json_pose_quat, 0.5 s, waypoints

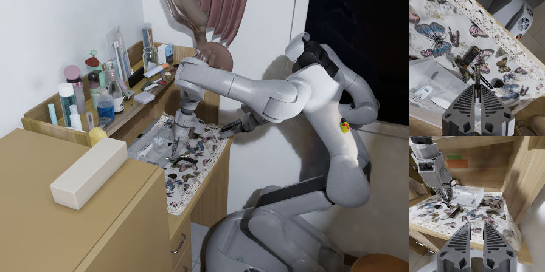R 346 -182 91, 82 21 -53, 25 -97 -1, 38. L 506 41 58, 23 15 -96, -56 83 0, 13. Camera -124 1236 1090, 31 -77 -56, -93 -37 0
{"right": {"position": [0.346, -0.182, 0.091], "rotation": [0.063, -0.867, -0.108, -0.482], "gripper": 0.038}, "left": {"position": [0.506, 0.041, 0.058], "rotation": [0.134, -0.293, 0.946, 0.040], "gripper": 0.013}}

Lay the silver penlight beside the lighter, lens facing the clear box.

{"left": {"position": [0.475, -0.006, 0.080], "rotation": [0.132, -0.177, 0.975, 0.023], "gripper": 0.008}}
